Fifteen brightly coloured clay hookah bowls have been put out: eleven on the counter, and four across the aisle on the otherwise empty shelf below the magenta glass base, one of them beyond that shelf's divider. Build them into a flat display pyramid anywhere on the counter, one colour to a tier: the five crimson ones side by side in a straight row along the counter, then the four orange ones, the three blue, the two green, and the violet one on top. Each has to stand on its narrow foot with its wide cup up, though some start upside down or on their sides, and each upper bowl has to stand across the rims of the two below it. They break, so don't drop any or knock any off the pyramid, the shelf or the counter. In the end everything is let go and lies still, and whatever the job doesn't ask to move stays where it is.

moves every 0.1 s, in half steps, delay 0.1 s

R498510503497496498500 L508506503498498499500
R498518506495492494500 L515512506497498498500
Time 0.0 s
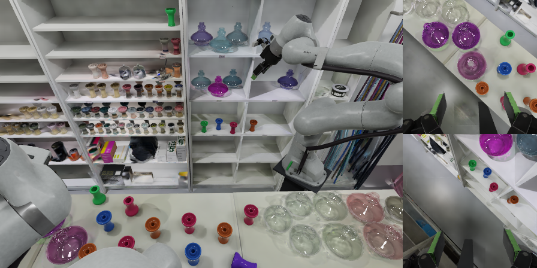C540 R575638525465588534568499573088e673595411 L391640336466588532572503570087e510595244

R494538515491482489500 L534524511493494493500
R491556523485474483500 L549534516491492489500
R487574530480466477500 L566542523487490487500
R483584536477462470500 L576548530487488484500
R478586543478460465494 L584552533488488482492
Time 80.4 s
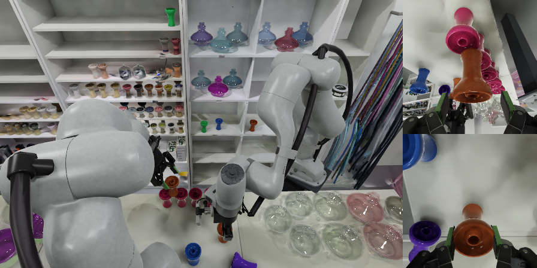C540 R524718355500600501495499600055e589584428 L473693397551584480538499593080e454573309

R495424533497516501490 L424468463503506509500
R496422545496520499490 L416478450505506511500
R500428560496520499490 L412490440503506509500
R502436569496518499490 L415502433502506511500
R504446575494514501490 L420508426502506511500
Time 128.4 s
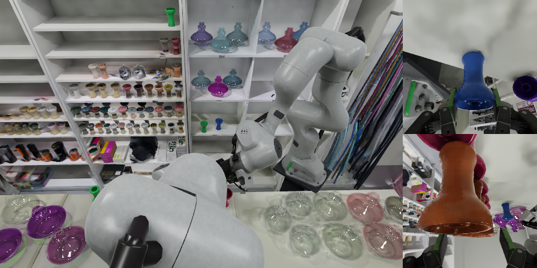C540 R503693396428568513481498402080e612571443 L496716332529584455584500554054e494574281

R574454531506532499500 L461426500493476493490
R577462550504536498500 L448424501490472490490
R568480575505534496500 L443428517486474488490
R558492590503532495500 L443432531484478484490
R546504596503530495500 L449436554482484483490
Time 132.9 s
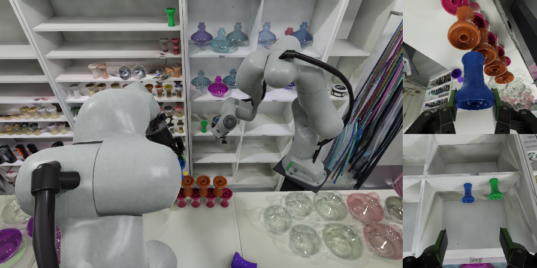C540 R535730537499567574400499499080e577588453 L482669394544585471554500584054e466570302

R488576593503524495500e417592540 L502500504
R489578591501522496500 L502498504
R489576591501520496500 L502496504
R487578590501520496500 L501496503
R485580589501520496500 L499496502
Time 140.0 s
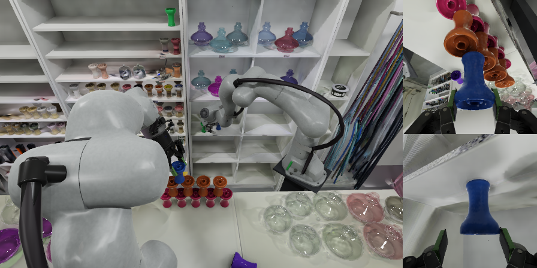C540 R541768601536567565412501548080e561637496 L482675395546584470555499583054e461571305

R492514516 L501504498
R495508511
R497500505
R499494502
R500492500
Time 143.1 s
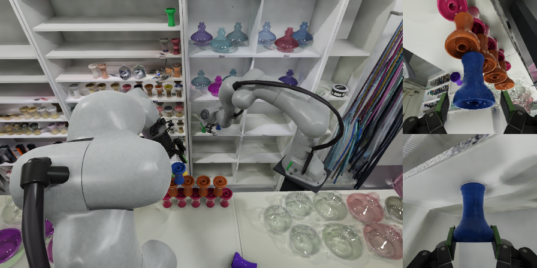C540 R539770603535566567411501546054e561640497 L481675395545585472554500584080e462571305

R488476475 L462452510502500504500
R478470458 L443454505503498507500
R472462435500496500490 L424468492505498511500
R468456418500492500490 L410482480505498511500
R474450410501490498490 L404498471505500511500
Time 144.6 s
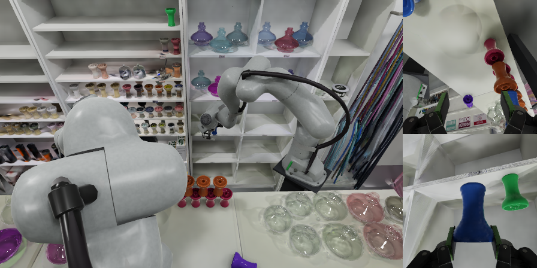C540 R528751567521567571404500528054e559614472 L442678387535592486544497590080e469570298

R500430418500486500490 L419560455502494518500
R501428421502486501490 L422562454502494518500
R502428422502486501490 L424562456504492519500
R502426422503486499490 L425560454503492521500
R501426423503486499490e562422465 L425558454501494523500
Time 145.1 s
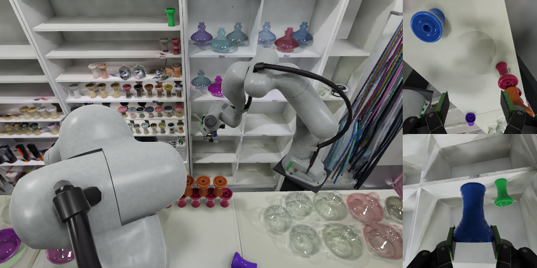C540 R527742551513568572402500517054e565602462 L428688381528596492537497593080e469569298

R500424425503486499490e566422470 L431552456501494523500
R502422426503486499490 L436548459501496523500
R500420425503486499490 L443542463501498520500
R498420424506484499490 L449538465499498519500
R498420424506482499490 L455534470500500517500
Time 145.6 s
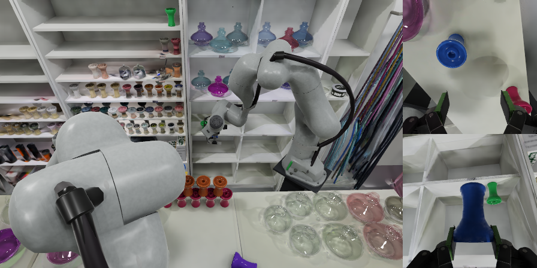C540 R526733535505569572400500507054e574591457 L415697375516599498530497595080e469569298

R497422426506482499490 L460530473499500516500
R497422426506482499490 L467528478500500514500
R496420427506482499490 L470526480498500513500
R493420428506480499490 L475526483498500513500
R493420428504478498490 L478524485497500512500
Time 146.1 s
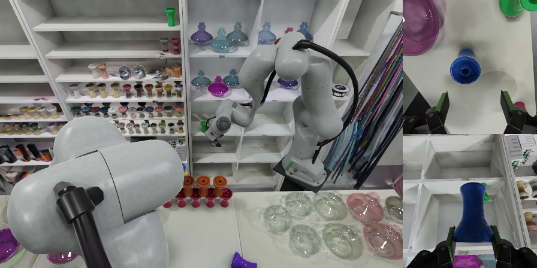C540 R525723520496569573400499495054e587581453 L408702371508600501527497596080e469569298

R493418428505478496490 L483524489498500511500
R494418431505476496490 L487524491496498509500
R492418429507476497490 L492524494497498508500
R492418429506474499490 L497526498497498508500
R492418429506472499490 L501526503498500506500
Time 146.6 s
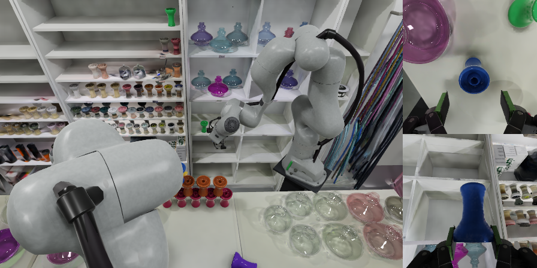C540 R524713505486569571402499481054e601574454 L404705368502600501526498597080e468569298

R491416431507472497490 L504526505
R490416433508470498490 L505522506
R490416433508470498490 L507520507
R488416432507468500490 L506518509
R488418432507468500490 L508516510
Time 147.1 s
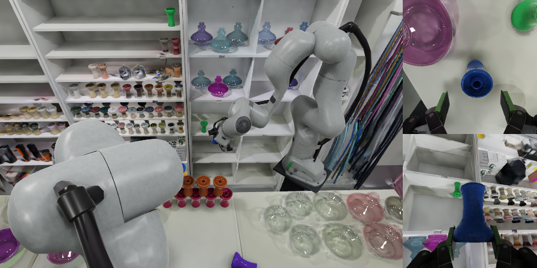C540 R522703489473568568407499464054e615570457 L404706367499600502525498597080e469569298

R488418432507470500490 L508516510
R488420429509470501490 L508516510
R489422427509472501490 L509516511
R487424426509474501490 L507514512
R487426426507476500490e560502512 L505508511
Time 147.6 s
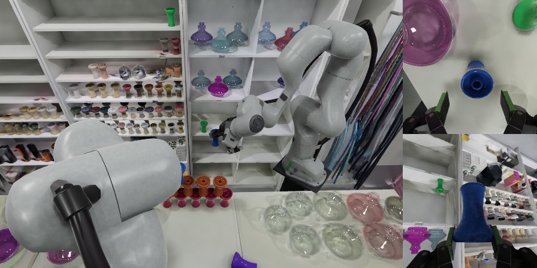C540 R520693474459567562416498446054e627569461 L404707367499600500525500597080e467569298

R488428424507478500490e555502508 L502502508
R491432424507480497490 L498496506
R493434428505482496490 L497494505e492500494
R493436428505484496490 L497494501e495498494
R493436425504484498490
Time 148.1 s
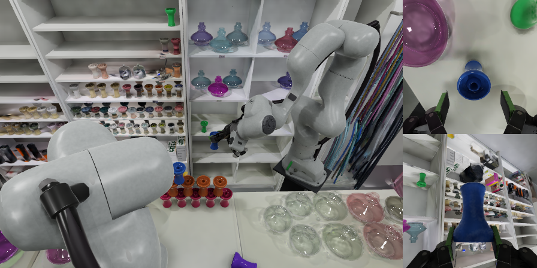C540 R518685458448565556426498433054e634569462 L404708369500600501526499597080e465569299

R492436419504484498490
R488434417504486498490
R485434415504486498490
R484434414505486496490
R482436413505488496490
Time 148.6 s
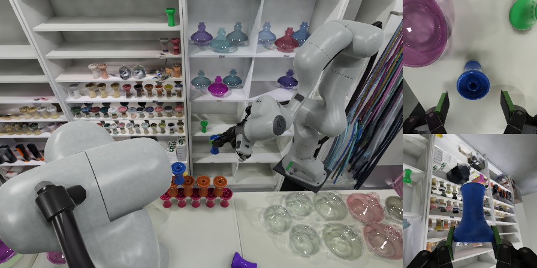C540 R517677441440564548436498423054e638569463 L404708369500600501526499597080e464569298

R484438414505488496490
R483440411504488498490
R484442409505488496490
R484446409505488496490
R484450407505488496490
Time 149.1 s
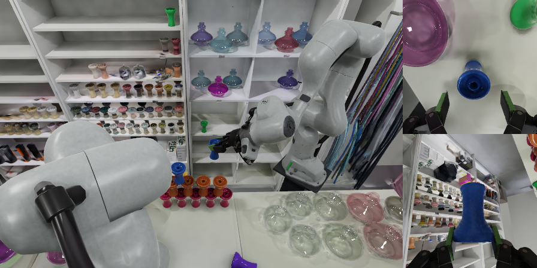C540 R515669426435563542444498417054e638569462 L404708369500600501526499597080e464569298

R480456404505488496490
R480462402506488495490
R478474401504488493490
R477484405506488492490
R477492419506490492490
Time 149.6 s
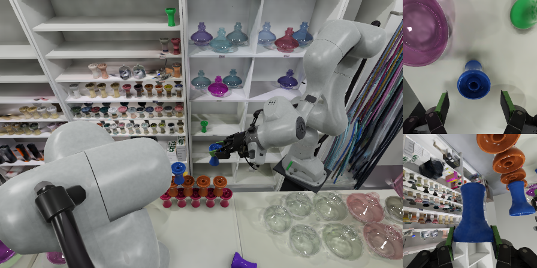C540 R514663410429562535453497412054e637569461 L404708369500600501526499597080e464569298

R478506432506490492490
R479514442504490493490
R480516448504490493490
R480512455503492495490
R477510463503492495490
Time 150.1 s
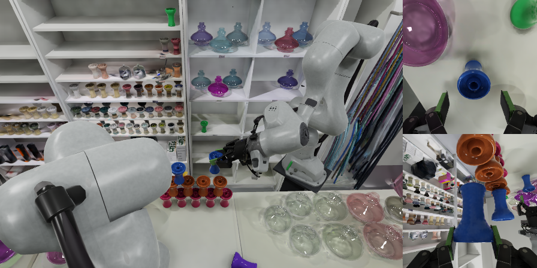C540 R514665401428563531459499409054e633568457 L404708369500600501526499597080e464569298

R475508469504494498490
R475510473504494498490
R475510476503494499490
R476510479
R476510482
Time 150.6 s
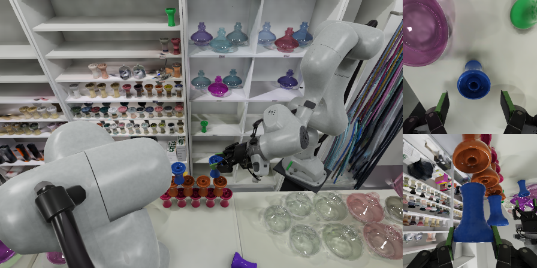C540 R514668399428563529463500407054e631568456 L404708369500600501526499597080e464569298

R477506484
R477502487
R477500487
R477498487
R477496487
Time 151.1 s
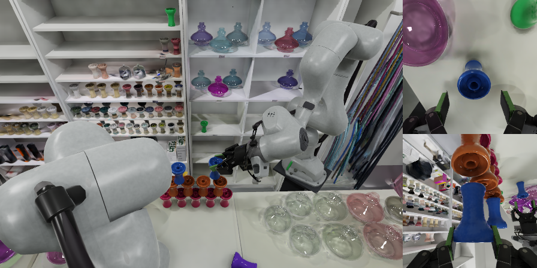C540 R514669399428563529464501407054e630568455 L405708369500600501526499597080e464569298

R477498487
R479498488
R482498490
R487500494
R495500497
hold
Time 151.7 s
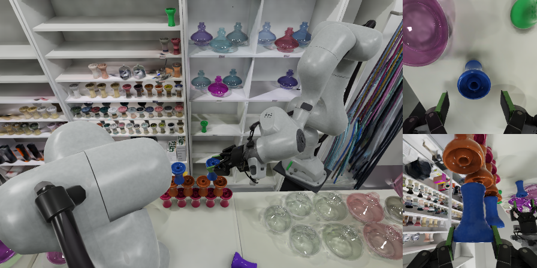C540 R511669397428563529463500407054e628568453 L405708369500600501526499597080e464569298

R503498502
R505496503
R505496503
R505496503
R505496503
R505496503
R505496503
R505496503
R505496503
R505496503
R505496503
R505498503
R505500503
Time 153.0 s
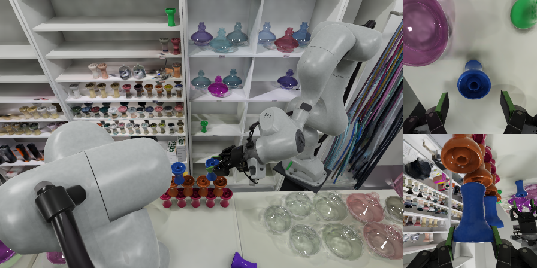C540 R511669397428563529463500407054e628568452 L405708369500600501526499597080e464569298

R503500502
hold
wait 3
R498508499 L500508500
R498514499 L500516500
R498520499 L500532500
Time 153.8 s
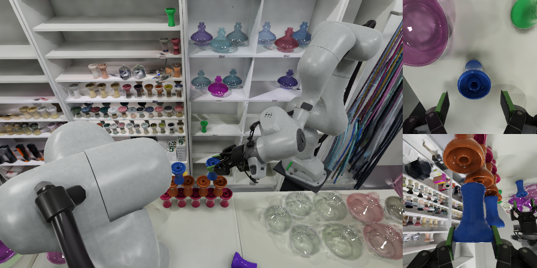C540 R511669397428563529463500407054e628568453 L405708368500600500526500597080e464569298

R497522498 L498542503
R495522497 L500548507
R493518496 L502542511
R492518494 L501540513502500494500
R492518494 L500536514503500495500
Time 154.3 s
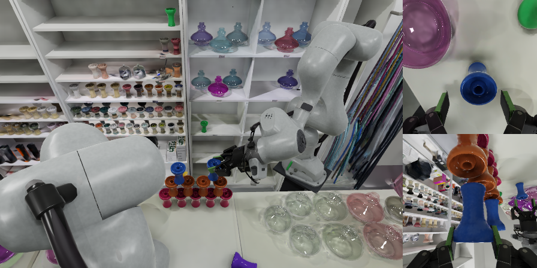C540 R512670398428563529464501407054e628568453 L405712367498600499526502597080e461570299

R490520493 L500536514503498495500
R490520493 L500534514503498495500
R490520493 L501530513503498495500
R489522495 L500526514503500495500
R487524494 L498524513503500495500
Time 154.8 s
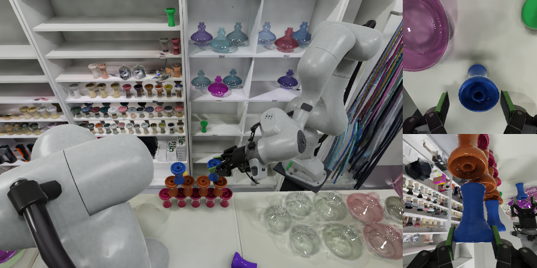C540 R513671398428563528464501407054e628568453 L405716367498600499526502597080e456570300

R487526494 L498520513503500495500
R487528494 L498518513503498495500
R487526494 L498516513503498495500
R487524494 L498514513503498495500
R486520493 L498514513504500493500
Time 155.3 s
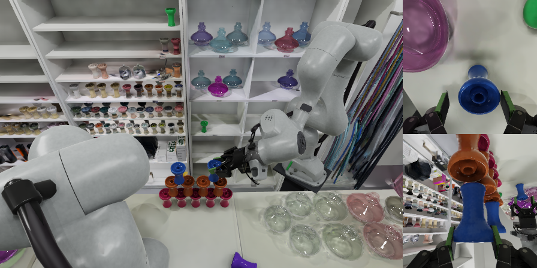C540 R513672398428563528464501407054e628568452 L405717367498600498526502597080e455570300

R486518493 L498512513504500493500
R487516494 L500512514503500495500
R487510494 L500508514
R487502494 L499504512
R492500494 L498500506
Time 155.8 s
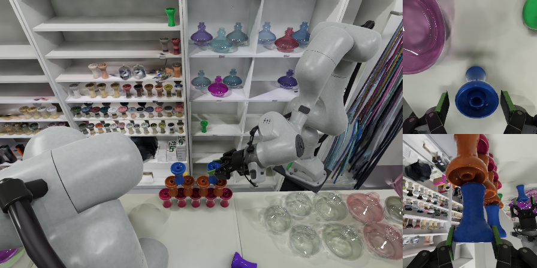C540 R512675398428563529463500407054e626568451 L405719368500600500525500597080e452571301

hold
L499496497
L499496494
R503500502 L499496494
R503500502 L499496494
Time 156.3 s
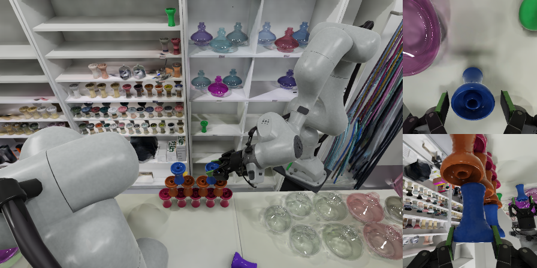C540 R510675397428563529463500407054e625568450 L405719369500600500525500597080e450571301

R503500502 L499496494
R503500502 L499496494
R503500502 L499496494
R503500502 L499496494
R503500502 L499498494
R503500502 L499498494
R503500502 L499496494
R503500502 L499498494
R503500502 L499498494
R503500502 L501498496
R503500502 L502500494
R503500502 L502500497
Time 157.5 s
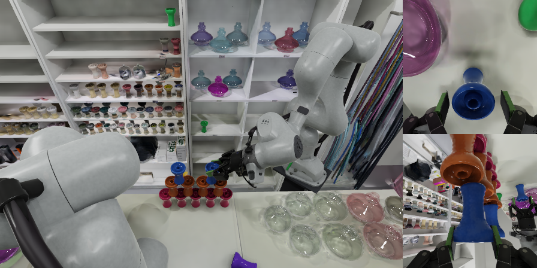C540 R510675397428563529463500407054e625568450 L404719369500600500526500597080e451571301

R503500502
R503500502
R503500502
R503500502
R504500501501500498526 L502500501501500498460
R504500501501500498526 L502500501501500498460
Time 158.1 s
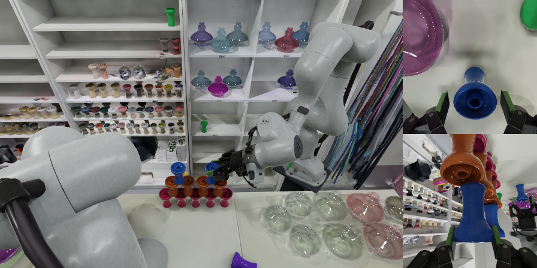C540 R510675397428563529463500407054e625568450 L404719368500600500526500597079e451571301

R504500501501500498526 L502500501501500498460
R504498501501500498520 L502498501501500498460
R508488496500500500507 L502500501501500498460
R513480492 L502498501501500498460
R522472489 L502486501501500498460
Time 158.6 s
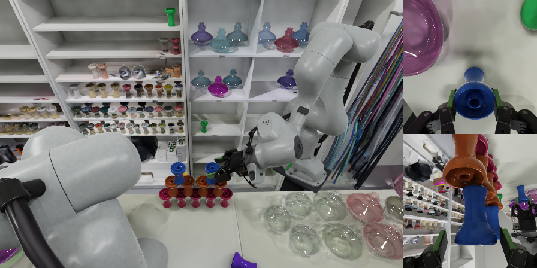C540 R511675397428563529464501407080e626568450 L404719368500600500526500597055e452571301

R532466488 L502472501
R551456493502508497500 L514458497501500503490
R565448501502512497500 L527446496
R571452524503516495500 L547438491502504508490
R572460547502520494500 L562434484500506510490
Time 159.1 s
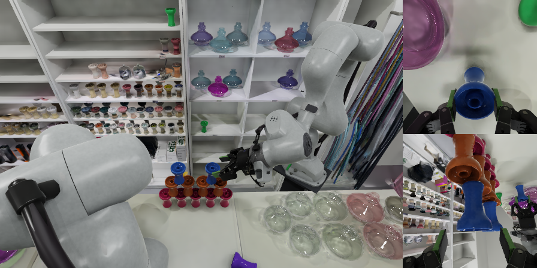C540 R518669395429564531460499408080e631568454 L408714368502600501525499597055e461570299

R562480573502522494500 L569432477499506512490
R551494588500522493500 L571432471501506513490
R543506594500520493500 L571432471502506511490
R533514597498520492500 L570434472502506511490
R524518601497520493500 L570436475503504509490
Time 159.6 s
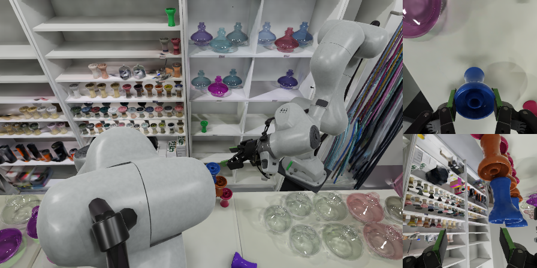C540 R526668407434565538450500413080e638569461 L421704365499600500528500596055e482571291

R519520600497520493500 L570438479503504509490
R516522598497520493500 L572438483503502507490
R513522596496520495500 L574440487503500507490
R509524593496520495500e529508515 L575440493504498505490
R506524591495518497500e527506511 L577442497505496503490
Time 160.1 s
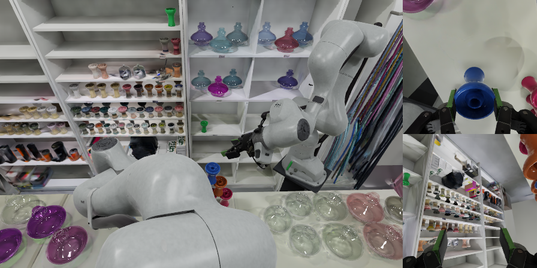C540 R529673425442567545440502420080e643570466 L435695362496600500532501595055e500577275

R501528588494518498500 L578442500503496502490
R498530588494516498500 L578444502
R494530588496516499500 L578444507504494501490
R490532585496516499500 L580442513503494499490
R487532583494516501500 L581442519503494499490
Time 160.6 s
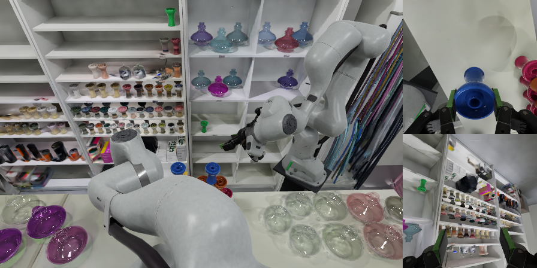C540 R530680442450570551431502428080e646571467 L450686361496600500532501595055e508585261

R485536582494516501500 L584442523501494498490
R483540583496516499500 L586444527501492498490
R480544583496516499500 L586446530499492497490e511516483
R477550581497516498500 L587448532499492497490
R472556580497516498500 L585448536499492497490
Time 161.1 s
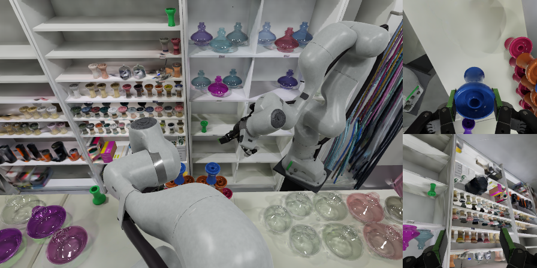C540 R530685458455572553424500435080e646571467 L465678363498600500530501595055e510590254

R468560580498516496500 L583450542501490498490
R464562582498516496500 L583450545501490496490
R458562583499518497500 L582454553501490496490
R453562584499518497500 L582458558501492496490
R453558577501516496500 L577466572498492496490
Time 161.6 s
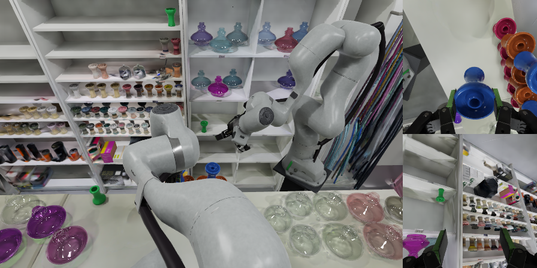C540 R529695472461575554418499443080e638569464 L480670369498600500526500596055e512591254

R452556571501514496500 L571472580496490495490
R456548562502510497500 L561480595496490492490
R460540552501508498500 L554486602496490492490
R465530537503506499500 L538488586497492491490
R469520527 L531492586497494491490
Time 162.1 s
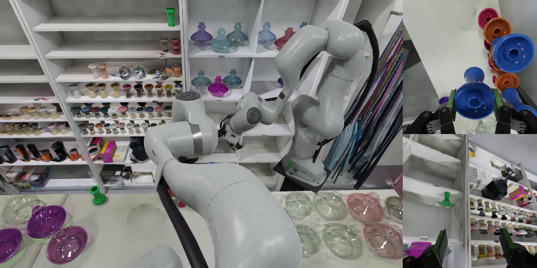C540 R525702482467576556414500449080e626569461 L491667379496600500523501597055e513589261

R473514523 L525494580498494492490
R474512521 L522494578500494493490
R477510520 L517492564502494494490
R478510519 L511492558501496496490
R477508516 L510492553501496496490
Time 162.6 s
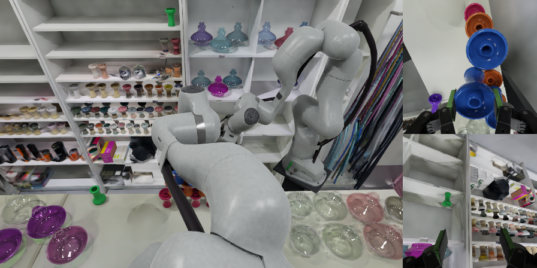C540 R524704484468576556413500450080e622569460 L495669388497600499521501598055e512585271

R477508516 L507494551
R477508516 L507494551
R481510514 L504492544
R487510508 L503494538501496498490
R491508503 L501498534
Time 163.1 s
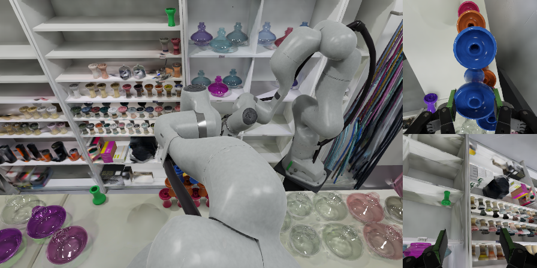C540 R522704486468576557413500450080e620569459 L496670392498600499521501598055e511584275

R496502499 L499502533
L499498530
R502494497 L497494529
R503494495 L496490527
R503494495 L496488527
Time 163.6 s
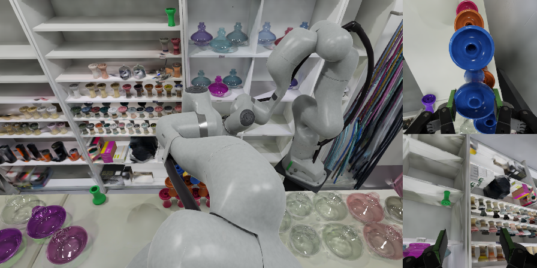C540 R521706486468575557413501450080e617569459 L497672393497600499520502598055e511584276

R503494495 L496488527
R505494496 L496488527
R505494496 L499490523
R505494496 L502494516497498493490
R504494498 L504498508497498493490
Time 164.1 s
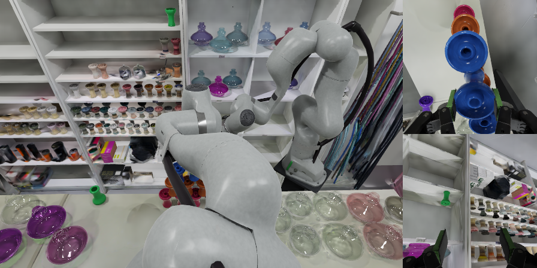C540 R521706486468575557413501450080e617569459 L496670396496600501519500598055e509582277

R506494499 L503502502
R507496500 L504502498
R507496500 L501502496
R506498502 L501500496
R503498502 L498500496
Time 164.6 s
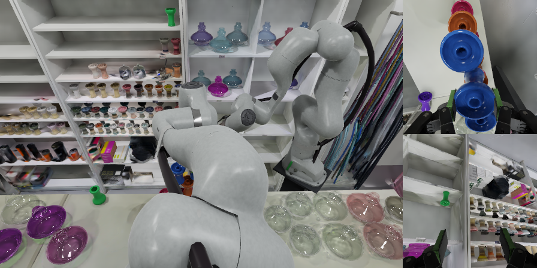C540 R521705485467576557413500450080e618569459 L496670397500600499519501598055e506580280

R502500504 L498500496
R501500506 L498500496
R499500504 L498500496
R499500504 L498500496
L498500496
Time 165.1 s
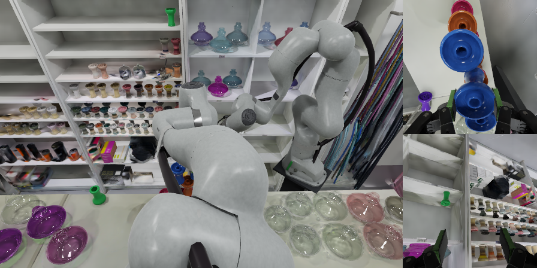C540 R522705486468576557413500450080e619569459 L497670397500600499519501598055e506580280

L495500497
L495500497
L495500497
L495502497
L498502496
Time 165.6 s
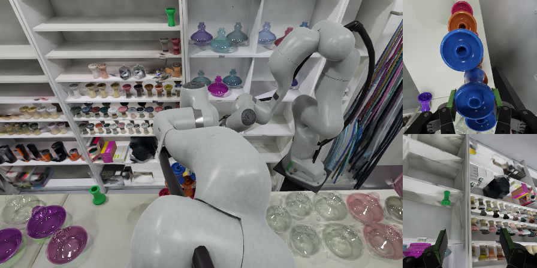C540 R522705486468575557413500450080e619569459 L497670397499600500519501598055e507580279

hold
hold
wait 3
L503506499
L503514499
L501520498
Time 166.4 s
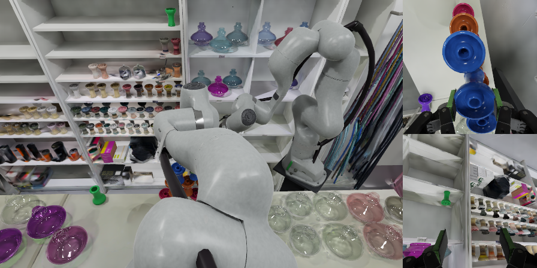C540 R522705486468575557413500450080e619569459 L496671396498600499518501598055e507581279

L503522499
L502518504
L504516508
L503516509
L505516511503500495490
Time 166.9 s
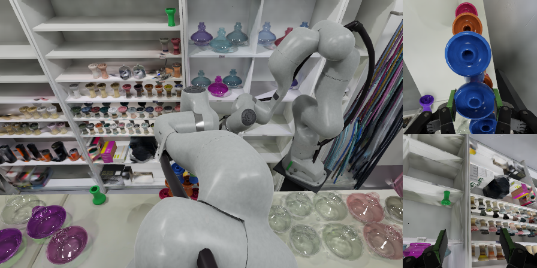C540 R522705486468575557413501450080e619569459 L495673395497600498519502598055e508581279

L505518511502500494490
L507516512502500494490
L507516512502500494490
L508512513502500494490
L508510513503500492490
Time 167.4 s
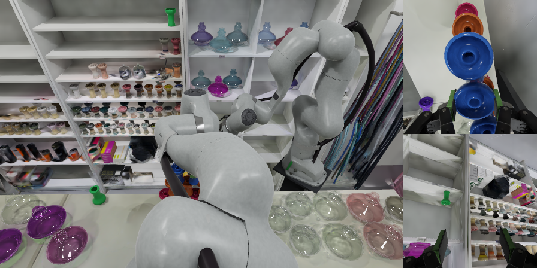C540 R522705486468575557413501450080e619569459 L495675394497600498518502598055e508581279

L508506513503500492490
L508506513503500492490
L507506512502502494490
L507504512502502494490
L505504511502502494490
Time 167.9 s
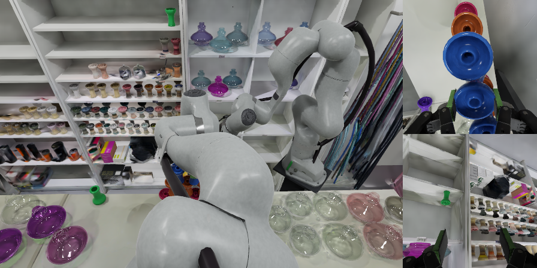C540 R522705486468575557413501450080e619569459 L495676395497600499518501598055e508581279

L504504508
L504504505
L505504503
L506502502
L504500501
